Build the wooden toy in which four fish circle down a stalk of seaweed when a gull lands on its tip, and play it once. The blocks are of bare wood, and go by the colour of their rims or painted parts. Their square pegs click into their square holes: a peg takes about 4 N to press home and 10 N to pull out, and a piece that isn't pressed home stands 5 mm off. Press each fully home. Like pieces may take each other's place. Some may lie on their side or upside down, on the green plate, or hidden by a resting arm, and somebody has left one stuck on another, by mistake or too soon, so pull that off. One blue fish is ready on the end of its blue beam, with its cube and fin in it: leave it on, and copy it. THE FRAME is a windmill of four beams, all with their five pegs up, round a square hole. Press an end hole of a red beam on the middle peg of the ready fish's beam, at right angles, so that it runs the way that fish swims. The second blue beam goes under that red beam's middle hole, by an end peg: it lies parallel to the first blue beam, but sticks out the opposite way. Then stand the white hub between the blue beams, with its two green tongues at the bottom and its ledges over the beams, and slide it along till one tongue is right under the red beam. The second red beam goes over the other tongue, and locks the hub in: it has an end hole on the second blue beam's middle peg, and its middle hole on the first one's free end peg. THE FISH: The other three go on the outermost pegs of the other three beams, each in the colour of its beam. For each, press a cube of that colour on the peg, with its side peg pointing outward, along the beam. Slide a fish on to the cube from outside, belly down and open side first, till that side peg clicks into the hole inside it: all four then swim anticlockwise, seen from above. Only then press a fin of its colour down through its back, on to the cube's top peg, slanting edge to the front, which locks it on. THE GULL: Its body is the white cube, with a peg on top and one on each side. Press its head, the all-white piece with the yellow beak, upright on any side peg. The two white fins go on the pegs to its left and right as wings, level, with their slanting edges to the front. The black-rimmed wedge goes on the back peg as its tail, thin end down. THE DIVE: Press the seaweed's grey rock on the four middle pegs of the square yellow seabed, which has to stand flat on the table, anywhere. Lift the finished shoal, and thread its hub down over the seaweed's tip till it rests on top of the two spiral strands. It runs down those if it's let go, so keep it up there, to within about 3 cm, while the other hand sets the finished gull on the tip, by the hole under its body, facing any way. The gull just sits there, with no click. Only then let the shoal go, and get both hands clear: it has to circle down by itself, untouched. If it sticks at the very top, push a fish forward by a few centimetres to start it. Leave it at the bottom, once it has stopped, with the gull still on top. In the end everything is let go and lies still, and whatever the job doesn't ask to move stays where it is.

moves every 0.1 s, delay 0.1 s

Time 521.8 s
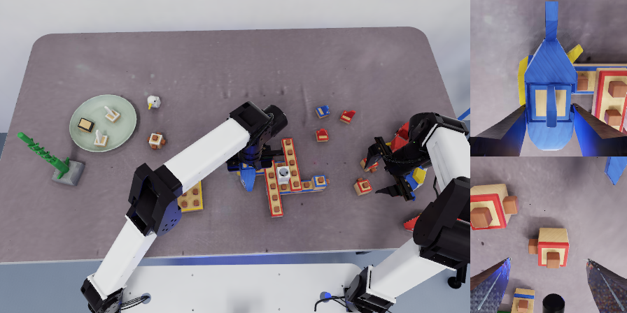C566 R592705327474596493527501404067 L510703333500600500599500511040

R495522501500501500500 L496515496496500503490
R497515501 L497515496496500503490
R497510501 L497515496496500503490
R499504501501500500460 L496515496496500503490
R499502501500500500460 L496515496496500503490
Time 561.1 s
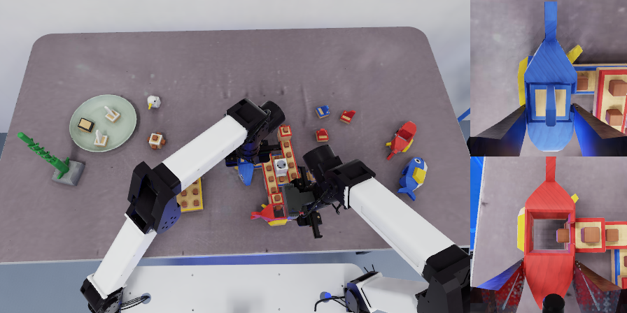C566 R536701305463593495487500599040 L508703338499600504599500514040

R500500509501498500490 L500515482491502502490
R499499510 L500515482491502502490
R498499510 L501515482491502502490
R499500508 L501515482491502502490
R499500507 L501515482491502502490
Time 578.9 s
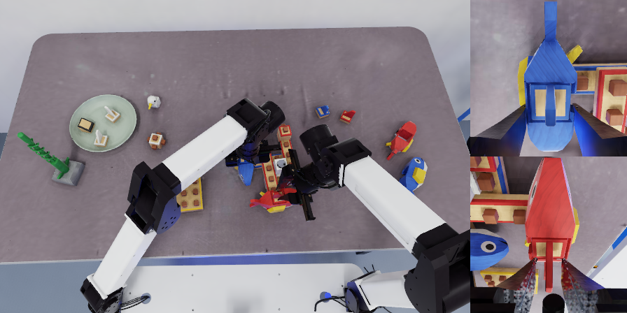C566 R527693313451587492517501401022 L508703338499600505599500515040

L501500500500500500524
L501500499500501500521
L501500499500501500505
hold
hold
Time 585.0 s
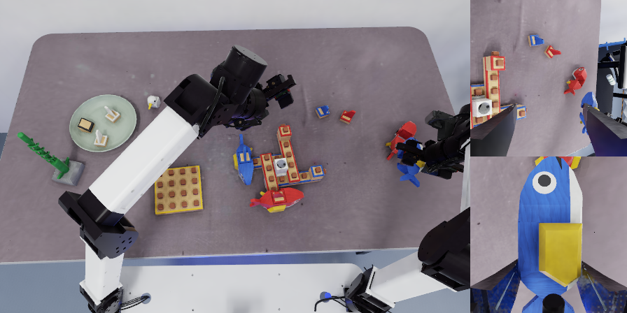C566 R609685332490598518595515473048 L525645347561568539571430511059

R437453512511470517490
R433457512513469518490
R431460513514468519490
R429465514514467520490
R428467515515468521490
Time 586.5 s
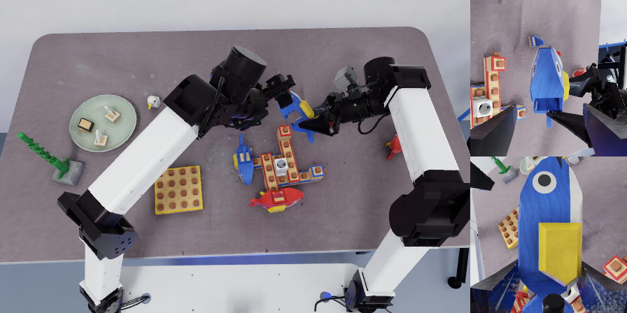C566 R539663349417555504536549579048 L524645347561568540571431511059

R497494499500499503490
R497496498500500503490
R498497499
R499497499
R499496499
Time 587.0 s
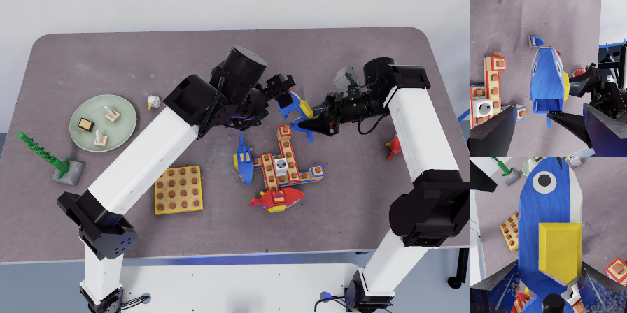C566 R538662349415553504535550579048 L524645347561568540571431511059

R499497500
hold
hold
hold
L503503503
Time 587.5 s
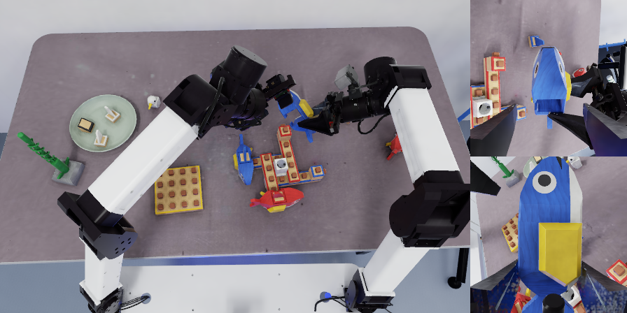C566 R538661349415553504535550579048 L524645347561568540571431511059

L506506505
L512512509
L516517512499499500500
L515517511
L513515509
L509509507
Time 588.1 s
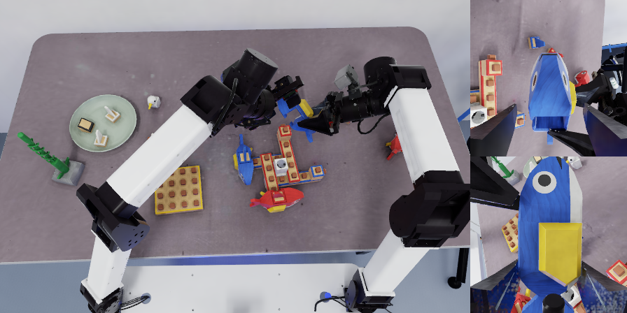C566 R538661349415553504535550579048 L530652351560569540571431512059

L506506505
L503504503500500500460
L502502501500500500460
L501502501500500500460
L501501501500500500461
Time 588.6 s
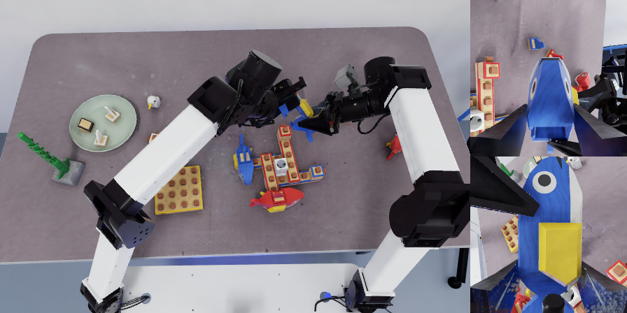C566 R538661349415553504535550579048 L531653352560569540571431512040

L502501501500500500461
L502501501500500500461
hold
hold
hold
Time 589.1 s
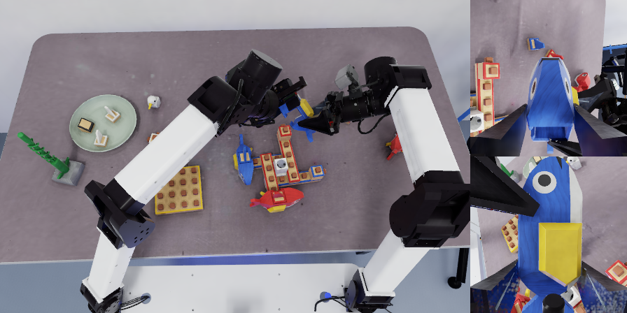C566 R538661349415553505535550579048 L531653353560569540571431512040

R500501500500500500514
R501501500500500500514
R501501500500500500513
R503502501 L499498499
R503502501 L499497499
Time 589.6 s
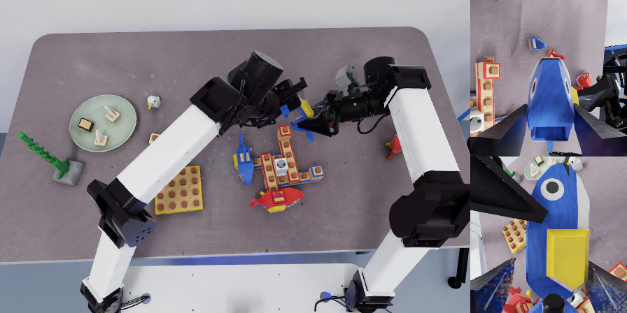C566 R538661349415552504534550579061 L532655353560569540571431512040

R503502501 L499497499
R502502501 L499497499
R502502501 L500498500
R502502501
R501502500
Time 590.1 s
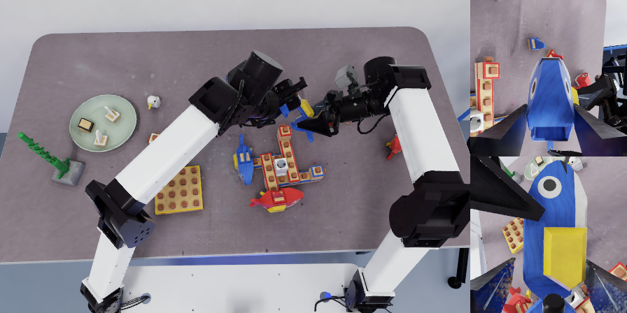C566 R538661349415552504534550580061 L532654353560569540571431512040

hold
hold
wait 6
R505498498
R509495497499499499500
R519487496501498495500
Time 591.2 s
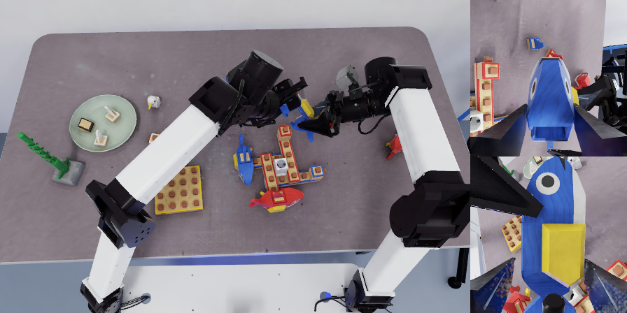C566 R539661349415553504535550579061 L532654353560569540571431512040

R525483495504497492500
R521479494513495479500
R513477494521493467500
R502477494530496460500
R497479496536500459500
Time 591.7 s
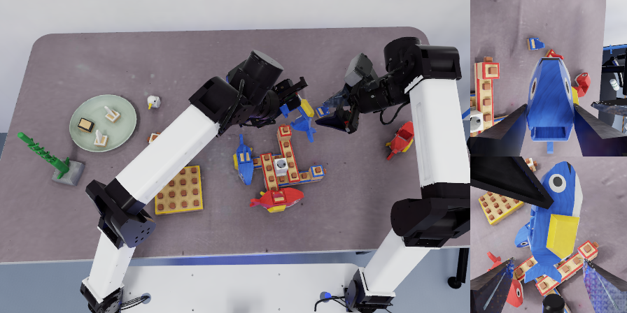C566 R547652347435575512541521589061 L532654353560569540571431512040

R495484499542508466500
R495487501545513474500
R494488500547519486500
R493488498548521495500
R494492496546523505500
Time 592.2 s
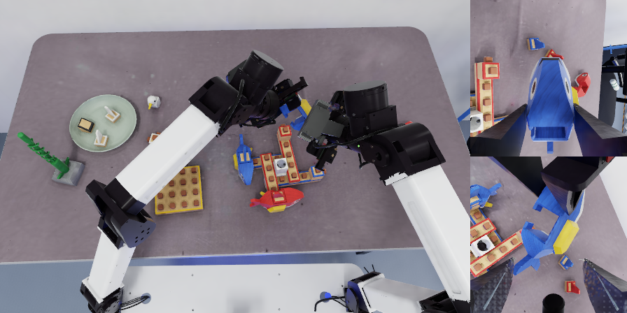C566 R543649340477571566543446572061 L532654353560569540571431512040

R494495495543523511500
R494502494536522516500
R494505493531519519500
R496506495521513516500
R497505496513508512500
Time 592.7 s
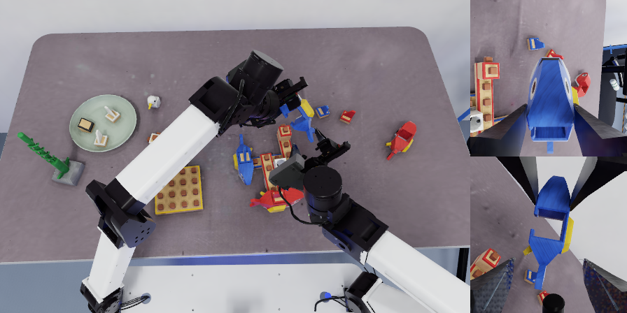C566 R539657336496526597564426522061 L532654353560569540571431512040

R499499499507504508500
R500496500504502505500
R500492500503501504500
R500494500502501503500
R500495500502501503500
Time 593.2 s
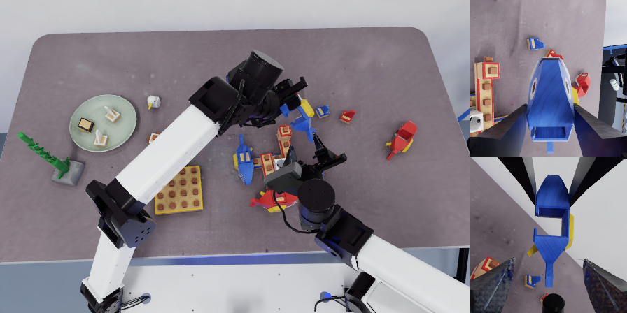C566 R539659335499518598569429514061 L532654353560569540571431512040

R501495500502501503500
R500496500
R500498500
hold
hold
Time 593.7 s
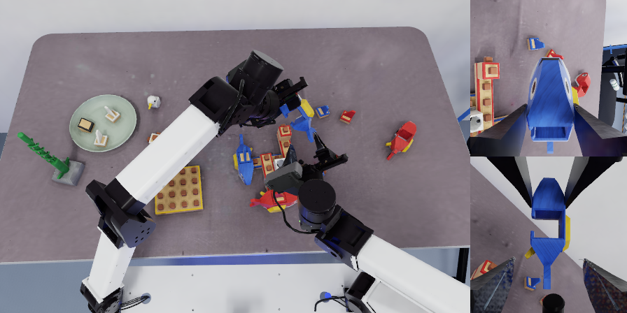C566 R539658335499517599571430512061 L532654353560569540571431512040

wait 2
R499500505501499500500
R499500510
R498502519501498500500
R497504524
R497503524
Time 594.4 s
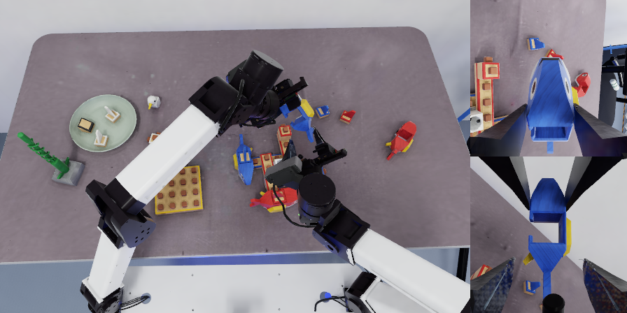C566 R539658340499516599571431512061 L532654353560569540571431512040

R498502521
R499501515
R499501510
R499500505500500499460
R499500502500500499460
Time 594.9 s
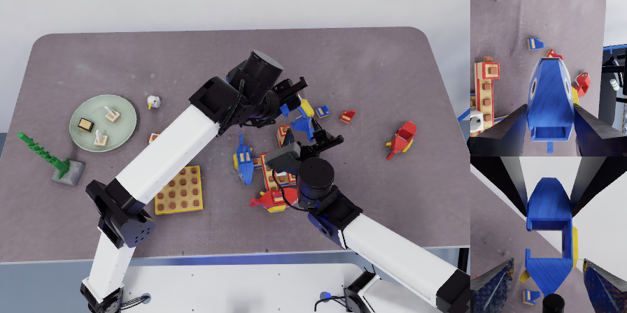C566 R539660347498516599572431512055 L532654353560569540571431512040

R499500501500500499460
R500500501500500499461
R500501501500500499461
R500501501500500499461
L500500500500500500515
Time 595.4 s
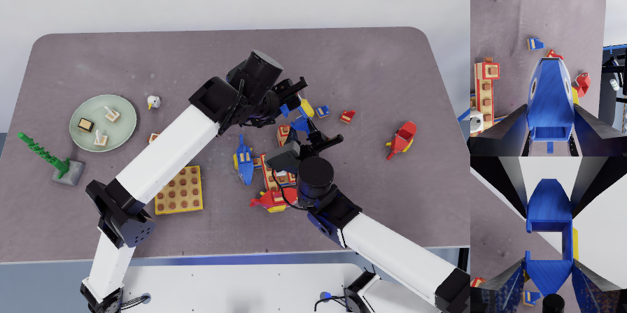C566 R538660347498515599572431512040 L532654353560569540571431512040

L501500499500500500515
L501500499500500500513
hold
hold
hold
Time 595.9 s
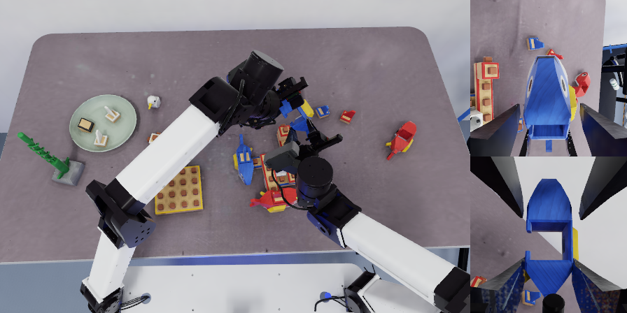C566 R538660347498516599571431512040 L532654353560569540571431512053

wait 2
R506509497494500501490 L497498498
R512519493488500502490 L494495496
R525535484477501507490 L488490492501503502500
R534546478468503512490 L484486488503505503500
R541552473461508519490 L484500486508515509500
R543554471458512524490 L488513485513524514500
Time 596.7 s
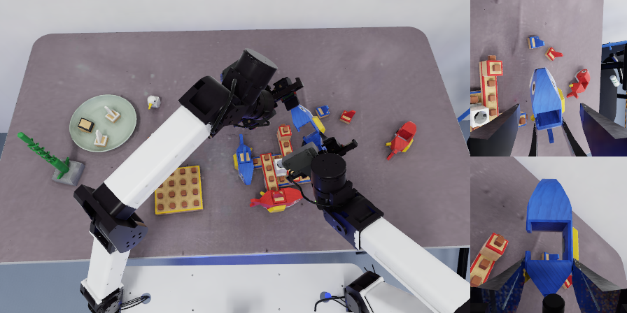C566 R549672342499544590578444528040 L528650349561569539573432506053

R542550473461516528490 L496534486518534520500
R538545476464519529490 L500544488521541522500
R528539483473516523490 L503548488523545521500
R520534489481513518490 L503549487522546520500
R508529495490507510490 L504550487521547518500
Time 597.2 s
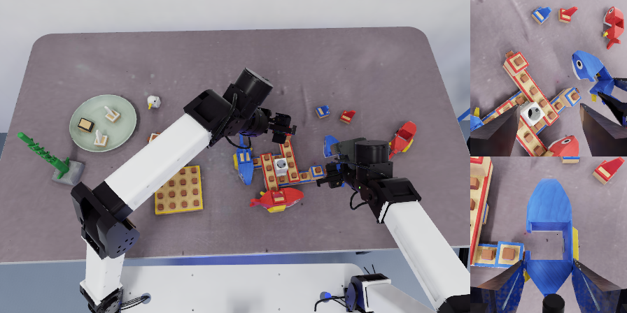C566 R569693333495583556598492521040 L526667343556578527577462448053

R500527497496503504490 L504550487520548517500
R495519498 L503548487518546514500
R495512500 L502545488516543512500
R497505501500500501490 L502533491510532507500
R498503500 L502523493506521504500
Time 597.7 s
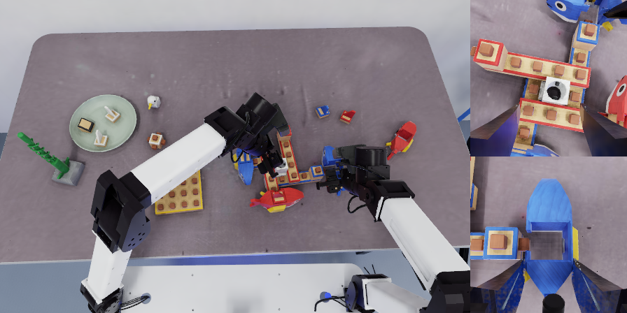C566 R570703331492586550599499516040 L526690338550586512530496405053

L502510495502511501500
L502504496500505500500
L502501497
L501501497
L501501497
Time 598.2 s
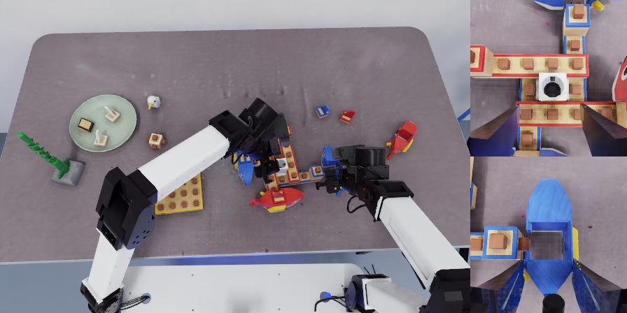C566 R570703331492586550599500516040 L526693337549587510518501402053

L501501497
L500501497
L500501498
hold
hold
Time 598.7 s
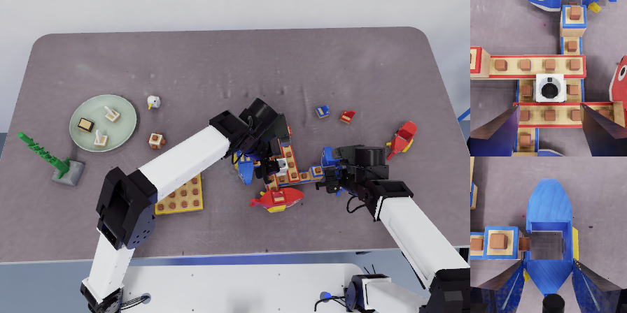C566 R570703331492586550599500516040 L527694336549587508517500401053

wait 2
L503504501
L506508502
L511517503
L515522504
L514521504
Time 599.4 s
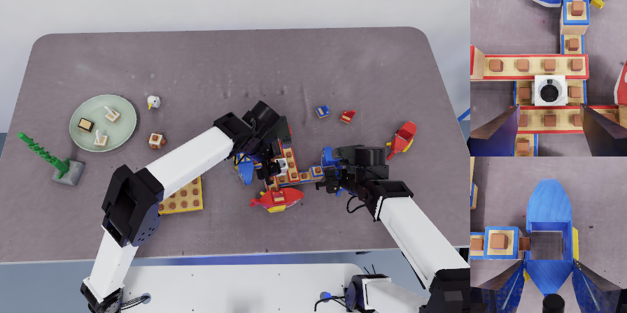C566 R570703331492586550599500516040 L529699337549587507516499401053

L513518503
L509511503
L506507504
L502503504501499500460
L500502503501499501460
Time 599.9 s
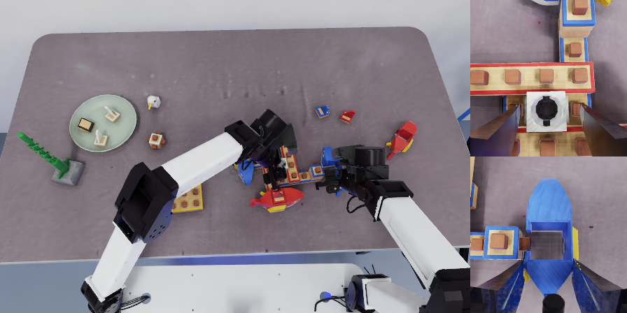C566 R570703331492586550599500516040 L533706337549587506515499401047

L484522496498497510460
L469545489494496519469
L470542490494497518469
L472538491495497517469
L473536490495497516490
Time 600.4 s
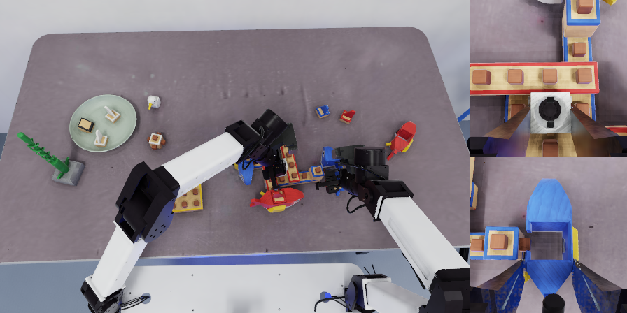C566 R570703331492586550599500516040 L533706337549587507516499401031

L473536490495497516490
L473536490495497516490
L473536490495497516490
L473536490495497516490
L473536490495497516490
R499500500 L473535490495497516490
R498500499 L473536490495497516490
R497500499 L473536490495497516490
R496500499 L473536490495497516490
R496500498 L473536490495497516490
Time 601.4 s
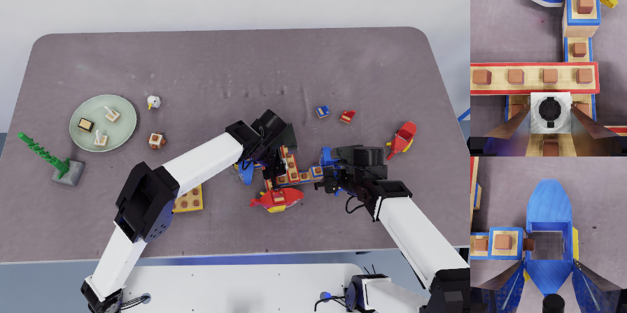C566 R568703331491586550599500517040 L533706337549587507516499401031

R496500498 L473536490495497516490
R494500498 L473536490495497516490
R491501497500502500490 L473536490495497516490
R487501497 L473535490495497516490
R485500497 L473536490495498516490
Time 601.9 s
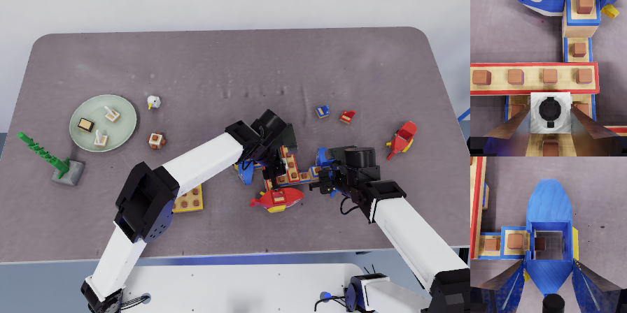C566 R565703331492586550599500516040 L533706337549587508516499401031

R491500498 L473536490495498516490
R495500499 L473535490495497516490
R496500499501500499490 L473536490494497516490
R496500499 L473536490494497516490
R490499498500498502490 L473536490495497516490
